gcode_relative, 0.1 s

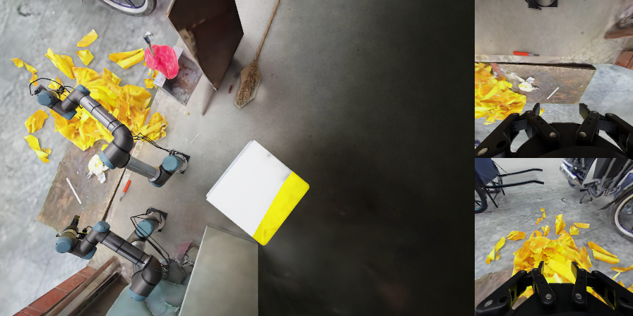R 825 -426 569, 49 -19 -85, -36 -93 0, 64. L 375 314 612, 46 2 -89, -2 100 1, 87. Camera -464 -387 2109, 1 -4 -100, -94 -35 0

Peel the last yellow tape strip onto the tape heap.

T1 G91 G1 X-18.6 Y4.3 Z9.2 A0.8 B2.1 C0.0 S84.4
T2 G91 G1 X0.0 Y0.0 Z0.0 A0.0 B0.0 C0.0 S87.6
